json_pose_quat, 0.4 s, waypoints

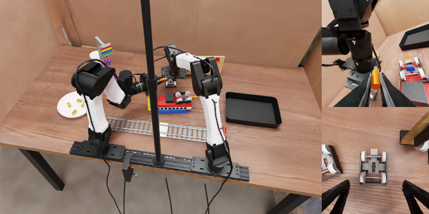R 487 1 77, 50 11 -86, 23 -97 0, 80. L 335 41 178, 57 -82 -1, -71 -49 -51, 12. Camera -472 -96 919, 65 11 -75, 17 -99 0
{"right": {"position": [0.487, 0.001, 0.077], "rotation": [0.029, -0.958, -0.110, -0.264], "gripper": 0.080}, "left": {"position": [0.335, 0.041, 0.178], "rotation": [0.149, 0.521, -0.481, 0.689], "gripper": 0.012}}

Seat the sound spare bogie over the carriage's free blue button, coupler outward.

{"right": {"position": [0.514, 0.017, 0.018], "rotation": [0.029, -0.961, -0.098, -0.256]}, "left": {"rotation": [0.149, 0.522, -0.481, 0.688], "gripper": 0.000}}
